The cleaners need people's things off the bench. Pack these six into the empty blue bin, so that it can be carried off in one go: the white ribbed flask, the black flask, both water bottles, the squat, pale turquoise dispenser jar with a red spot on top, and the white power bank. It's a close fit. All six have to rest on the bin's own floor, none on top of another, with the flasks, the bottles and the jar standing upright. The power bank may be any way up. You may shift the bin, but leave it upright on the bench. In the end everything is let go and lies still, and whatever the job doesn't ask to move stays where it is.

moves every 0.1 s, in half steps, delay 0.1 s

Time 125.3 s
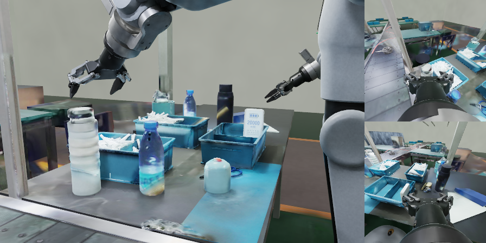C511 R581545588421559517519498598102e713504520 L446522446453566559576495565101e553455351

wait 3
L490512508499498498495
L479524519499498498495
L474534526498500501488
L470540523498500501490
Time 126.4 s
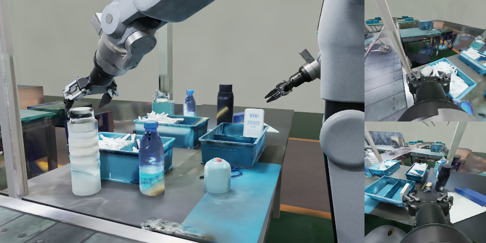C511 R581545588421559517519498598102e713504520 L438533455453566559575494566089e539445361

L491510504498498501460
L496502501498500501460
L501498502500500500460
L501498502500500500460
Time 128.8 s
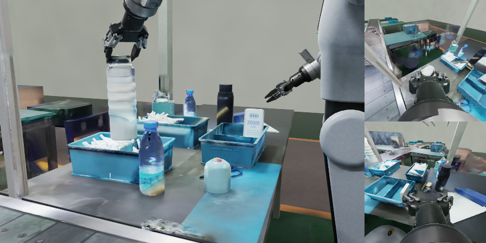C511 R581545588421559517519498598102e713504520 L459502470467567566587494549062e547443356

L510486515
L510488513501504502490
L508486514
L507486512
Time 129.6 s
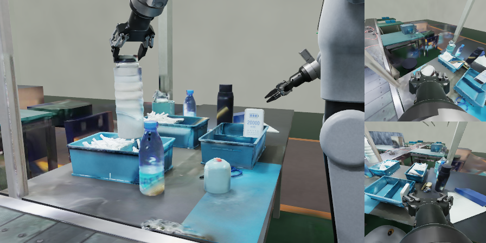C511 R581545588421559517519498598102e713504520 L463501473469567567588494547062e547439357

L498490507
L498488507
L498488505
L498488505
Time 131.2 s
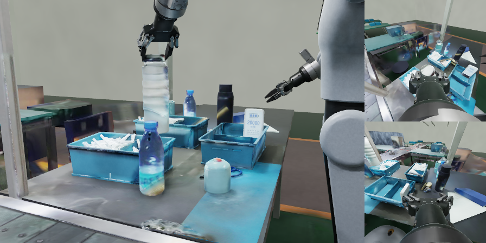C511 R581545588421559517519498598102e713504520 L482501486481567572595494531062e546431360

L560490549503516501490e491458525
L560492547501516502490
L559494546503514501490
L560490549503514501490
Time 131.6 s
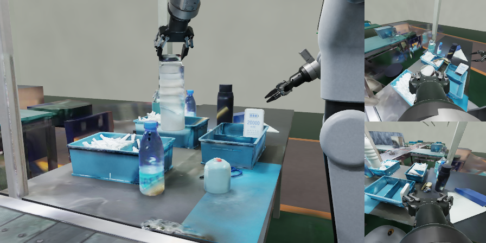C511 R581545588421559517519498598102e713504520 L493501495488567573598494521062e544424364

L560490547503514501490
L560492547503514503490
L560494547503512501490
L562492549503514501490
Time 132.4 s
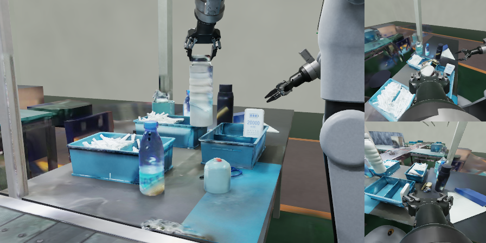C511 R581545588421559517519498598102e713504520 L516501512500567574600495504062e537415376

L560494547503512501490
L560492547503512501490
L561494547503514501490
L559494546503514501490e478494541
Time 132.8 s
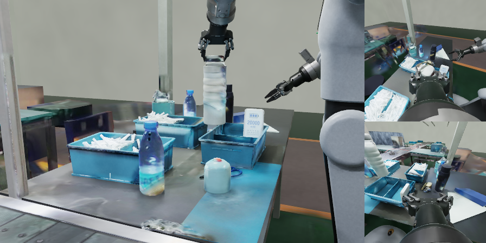C511 R581545588421559517519498598102e713504520 L528502521507567574600495495062e532411386

L559492546503512501490e476496542
L560492547503512501490
L561494547502514499490
L561494545502514499490
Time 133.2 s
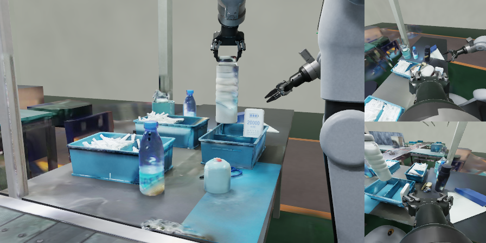C511 R581545588421559517519498598102e713504520 L538503528513567573599495488062e528409395

L557492546504512500490
L554490550504512500490
L555494547503512501490
L550506545503512501490
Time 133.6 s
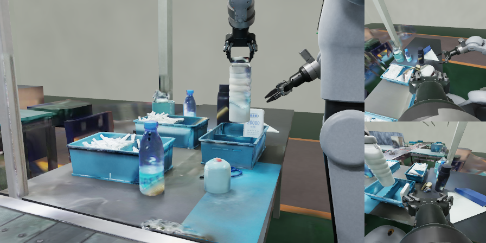C511 R581545588421559517519498598102e713504520 L552504538520568571597494478062e524407408

L547516544504512500490e476516559
L529538529504506500490e472530548
L514550520
L507560506
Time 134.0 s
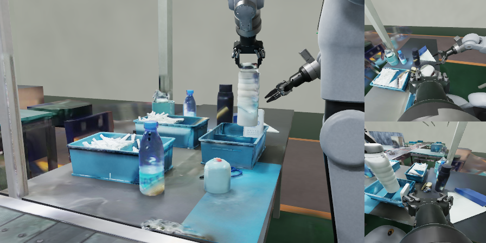C511 R581545588421559517519498598102e713504520 L558510543523567571596495473062e521409417

L507562502
L501534502
L502528499
L503530501
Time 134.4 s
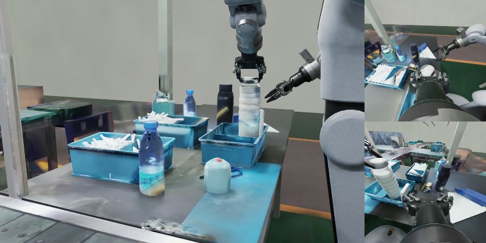C511 R581545588421559517519498598102e713504520 L559521542523567571596495473062e517415423

L507538495
L504518500
L501512504e492520501
L502512506e490522502
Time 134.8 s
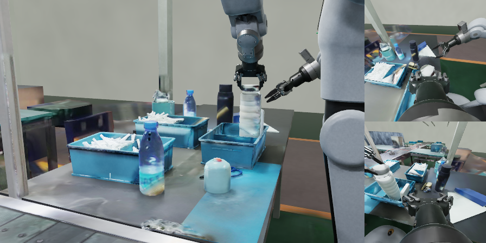C511 R581545588421559517519498598102e713504520 L560528541523567571596495473062e515419426

L500512504
L498506507
L498506505
L500504504
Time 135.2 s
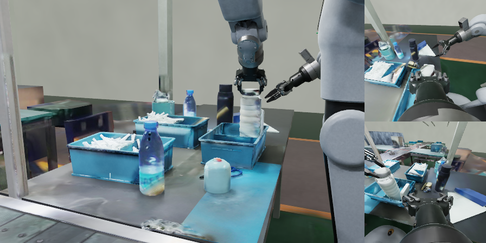C511 R581545588421559517519498598102e713504520 L560531541523567571596495473062e513422427

L500504504
L500502506
L500504506
L500500506
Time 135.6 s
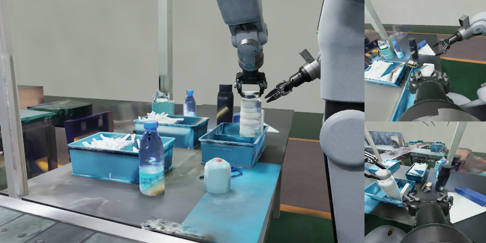C511 R581545588421559517519498598102e713504520 L560533541523567571596495473062e513424427

L500498504
hold
hold
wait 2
L499498503500500500523
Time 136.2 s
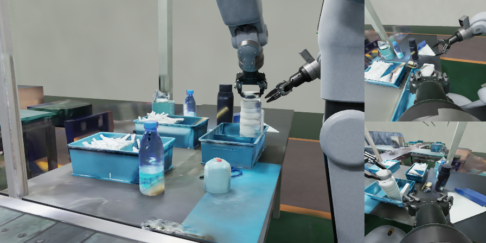C511 R581545588421559517519498598102e713504520 L560534541523566571596495473062e513424428

L499498503500500500523
L498498501500500500520
L501500497500500500507
hold
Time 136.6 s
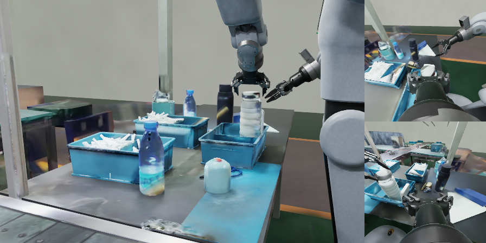C511 R581545588421559517519498598102e713504520 L560533542523566572596496473084e513424428

hold
L503502497
L498486479
L493470462
L488466447
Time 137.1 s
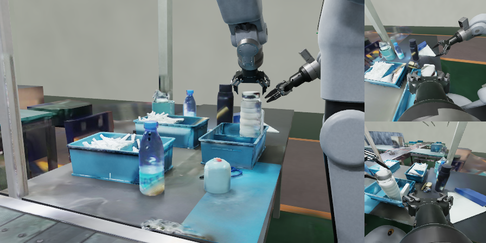C511 R581545588421559517519498598102e713504520 L559531540523566572596496474084e514423424

L488470438
L482486434494500500500
L482500434491500499500
L479510435494498500500e519506428
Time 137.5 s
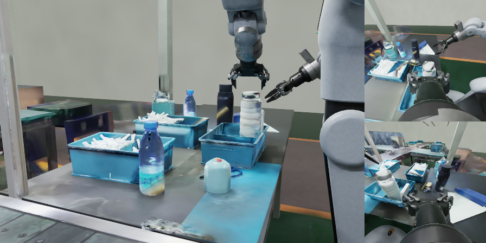C511 R581545588421559517519498598102e713504520 L555526527523568570596495473084e518418408

L479516435494498500500e517514429
L481520435493498498500
L477518436494498500500
L477520436492498501500
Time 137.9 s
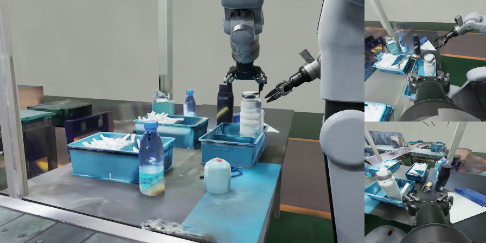C511 R581545588421559517519498598102e713504520 L549529514521571568597495475084e522419394

L479520435492498501500
L479520435494498500500e530518434
L479520437493498498500e532522434
L478518438493498498500
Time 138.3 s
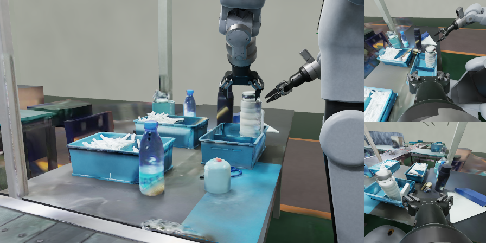C511 R581545588421559517519498598102e713504520 L545533503520574565597495476084e528421384

L474518439494496500500
L471522438494496502500
L473522437494498500500
L471522438494496500500
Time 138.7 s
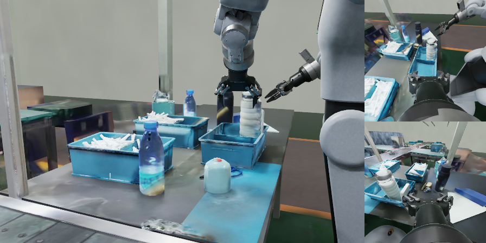C511 R581545588421559517519498598102e713504520 L541536491519576562597495477084e535424372

L469522439494496500500e541528447
L474522439494498500500e542530449
L472522440
L472524440496496500506
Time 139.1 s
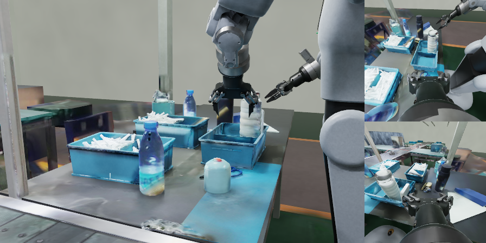C511 R581545588421559517519498598102e713504520 L535541478518579559597495478084e543428363

L471524438496496500506
L473524437496498501508
L472526436494498500505
L472526436494498500506
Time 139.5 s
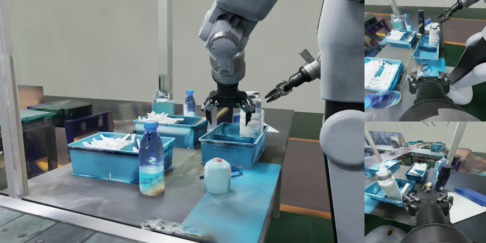C511 R581545588421559517519498598102e713504520 L530546465517580557598495479092e548426360

L471526436494498500500
L475526441494496500506
L476522451
L482516460e507500495
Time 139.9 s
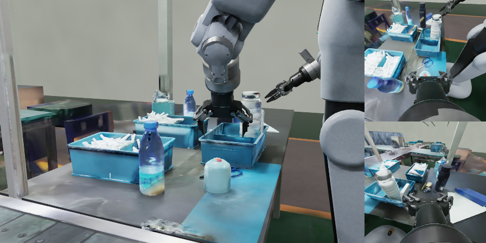C511 R581545588421559517519498598102e713504520 L526550455515582555598495480098e549423361

L490510474
L491508482
L493508481498500501500
L492510480
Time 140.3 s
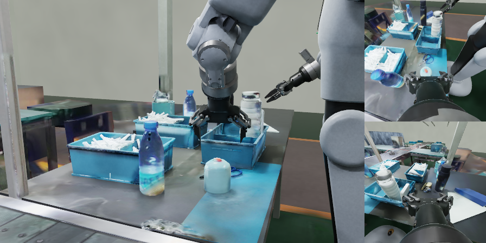C511 R581545588421559517519498598102e713504520 L523552450515582555598495481099e550422361

L493508483
L494506485
L495506487
L495506487
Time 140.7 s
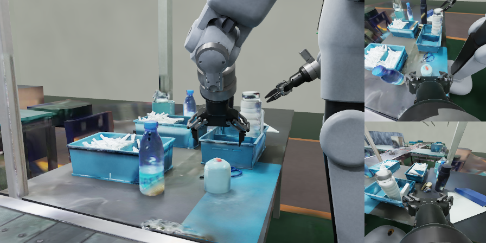C511 R581545588421559517519498598102e713504520 L522553448515583554598495481099e550422361

L495504487497498499500
L497506488
L498504490
L500502494
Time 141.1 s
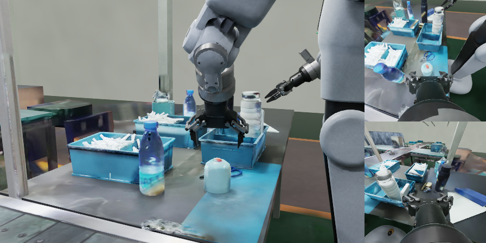C511 R581545588421559517519498598102e713504520 L521554446514583554598495481099e550422361

hold
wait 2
L502520510
L503538523
L504548533500500500494
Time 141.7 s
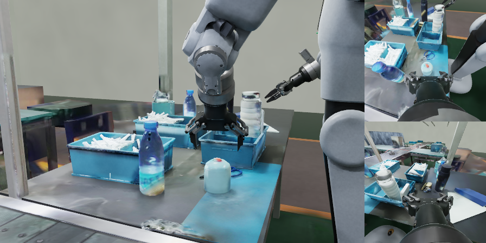C511 R581545588421559517519498598102e713504520 L521556446515584553598495481099e550426360

L501550536500500500494
L502550538502500499495
L504546537
L501534530
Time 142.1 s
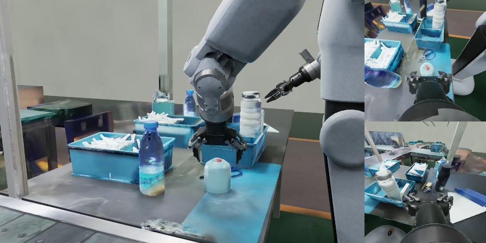C511 R581545588421559517519498598102e713504520 L523569453516584551598494479094e552451353

L497520529504494500500
L491508514501498502460
L501504504502500499460
L498500501500500500460
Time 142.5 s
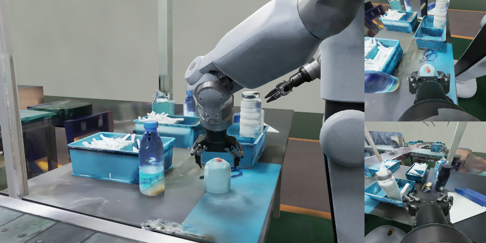C511 R581545588421559517519498598102e713504520 L523571457515583553598495481070e561471349

L500502500500500500460
L500502500500500500460
L500502500500500500460
L501478502
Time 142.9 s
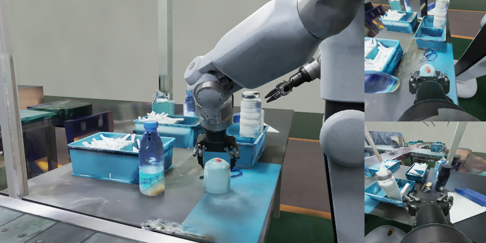C511 R581545588421559517519498598102e713504520 L523571457515583553598495481070e559468349

L501454502
L504424522
L515410537501506502490
L523408558503510501490e491482504
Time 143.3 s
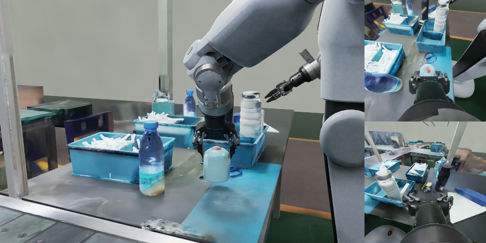C511 R581545588421559517519498598102e713504520 L523561458515584552598494481070e555456351

L525412574505508502490e444406533
L527426573501510504490
L527434563501510502490
L519462538500506500490
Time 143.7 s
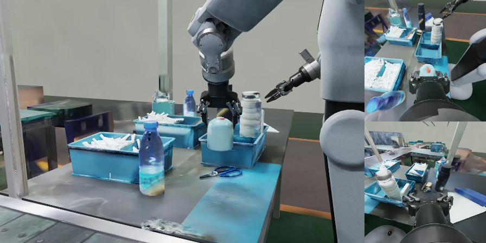C511 R581545588421559517519498598102e713504520 L527545471517583553597495476070e547444356

L507486512
L504500500
L503500503
L503500503
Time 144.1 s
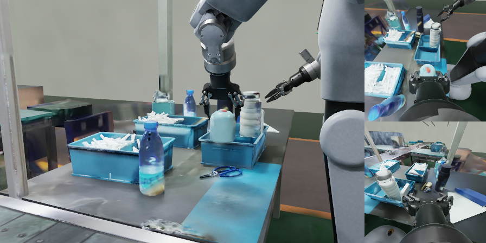C511 R581545588421559517519498598102e713504520 L528542474518584552597495475070e544440358

L503498503
L501496504
L501496504
L501496504
L503496503
L503498503
L503498501
hold
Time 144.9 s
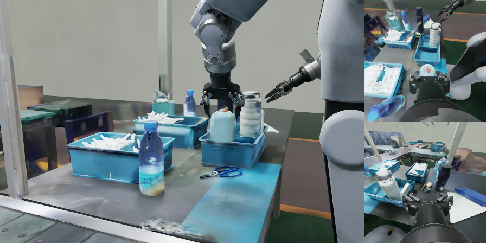C511 R581545588421559517519498598102e713504520 L528541474518584552597495475070e543439360

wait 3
L509500522
L513500544500502500490
L522498560500506500490
L521498563
L522498567500506500490
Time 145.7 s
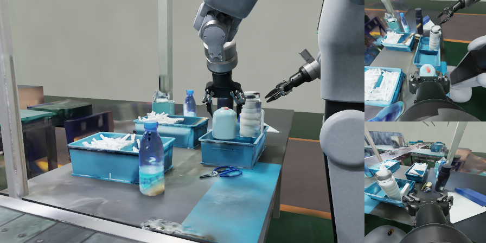C511 R581545588421559517519498598102e713504520 L531541483519583552596495474070e535433368

L522498567500506500490
L519498565
L518498566501504502490
L518500566
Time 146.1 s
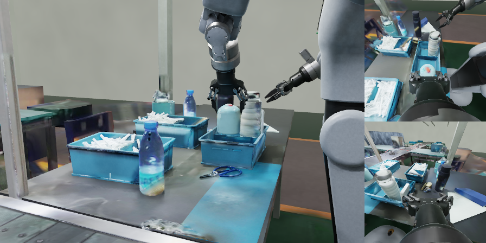C511 R581545588421559517519498598102e713504520 L536541498521583551595495470070e524428385

L516498567500504500490
L516500567
L514500568501504502490
L515512565
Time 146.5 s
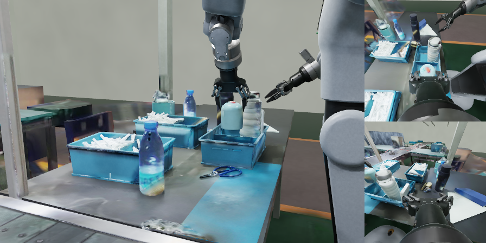C511 R581545588421559517519498598102e713504520 L540541511522584550594494468070e517427399

L512524562500504500490
L508544542
L500558526
L498568512
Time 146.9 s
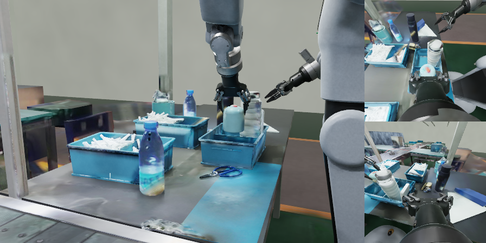C511 R581545588421559517519498598102e713504520 L542547520523583550594494466070e513430411

L498570507
L497542503
L499536509
L500538515
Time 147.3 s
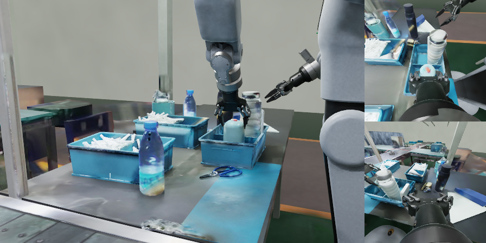C511 R581545588421559517519498598102e713504520 L543558521523584550594494466070e510437417

L503542514e490538519
L497524510e494526507
L497518508
L497520508
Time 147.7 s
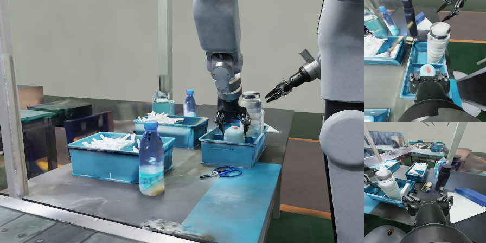C511 R581545588421559517519498598102e713504520 L543564522523584550594494466070e508442420

L498522507
L498518505
L497514503
L499512503
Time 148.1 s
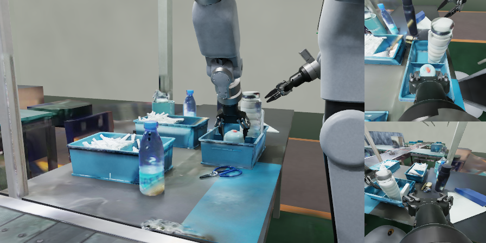C511 R581545588421559517519498598102e713504520 L543568523523584550594494466070e508444421

L497512503
L498512505
L497512503
L499510503
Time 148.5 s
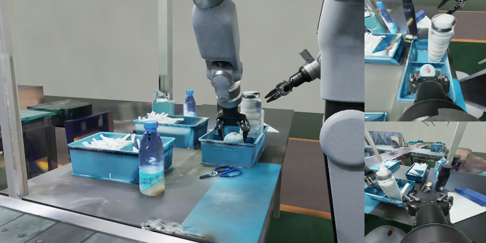C511 R581545588421559517519498598102e713504520 L544570523523584550594494466070e508446422

L497506503
Le499494509
hold
hold
